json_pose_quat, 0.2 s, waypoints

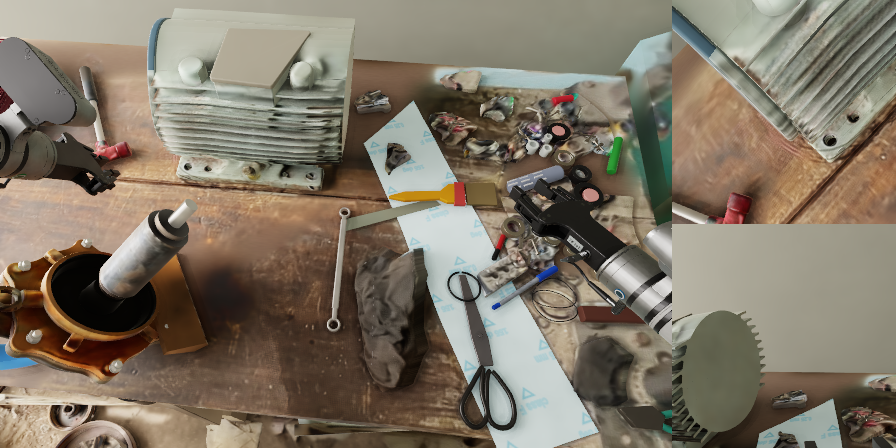R 475 -211 169, 84 49 -25, 46 -87 -15, 38. L 467 407 162, 53 2 -85, -61 -69 -39, 19. Camera 127 33 648, 49 5 -87, 9 -100 0
{"right": {"position": [0.475, -0.211, 0.169], "rotation": [0.207, -0.776, -0.143, -0.578], "gripper": 0.038}, "left": {"position": [0.467, 0.407, 0.162], "rotation": [0.117, -0.884, 0.379, -0.247], "gripper": 0.019}}

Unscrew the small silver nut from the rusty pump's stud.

{"right": {"position": [0.463, -0.187, 0.177], "rotation": [0.234, -0.771, -0.153, -0.573], "gripper": 0.037}, "left": {"position": [0.452, 0.406, 0.171], "rotation": [0.142, -0.876, 0.418, -0.195], "gripper": 0.018}}
